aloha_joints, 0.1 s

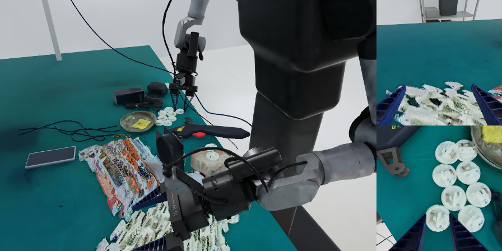R joints -3 -91 67 -91 -2 -20 -52, 154 -424 12, 29 41 -87, 81 -59 0, 37. L joints 11 14 -8 -106 13 12 91, 442 210 125, 95 -16 -28, -17 -99 1, 103. Camera 465 609 611, -27 -80 -53, -95 32 0
[0.194, 0.246, -0.145, -1.850, 0.232, 0.211, 1.595, 1.00, -0.060, -1.583, 1.165, -1.594, -0.037, -0.356, -0.913, 0.36]

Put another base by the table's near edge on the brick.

[0.194, 0.246, -0.145, -1.850, 0.232, 0.211, 1.595, 1.00, -0.056, -1.584, 1.161, -1.599, -0.041, -0.350, -0.916, 0.29]
